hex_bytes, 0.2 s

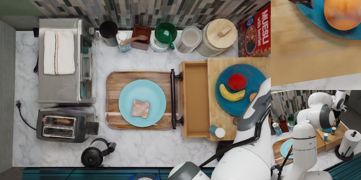R 555 917 5, 0 100 -1, 12 1 99, 88. Camera 1088, -1 100 5, 100 1 0

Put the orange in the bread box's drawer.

7FA805848800800800001
